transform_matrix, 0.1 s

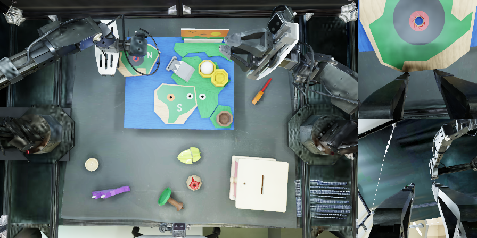R 182 -100 378, 23 96 16, -28 22 -93, 22. L 241 207 104, 1 2 -100, -100 0 -1, 31. Camera 6 -14 861, 5 2 -100, 0 -100 -2
right matrix: 0.932 -0.283 0.227 0.182 -0.167 0.220 0.961 -0.100 -0.322 -0.934 0.157 0.378; gripper: 0.022
left matrix: -0.001 -1.000 0.007 0.241 -1.000 0.001 0.023 0.207 -0.023 -0.007 -1.000 0.104; gripper: 0.031

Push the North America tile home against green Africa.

right matrix: 0.932 -0.284 0.227 0.182 -0.168 0.218 0.961 -0.100 -0.322 -0.934 0.156 0.378; gripper: 0.021
left matrix: -0.001 -1.000 0.004 0.240 -1.000 0.001 0.025 0.200 -0.025 -0.003 -1.000 0.104
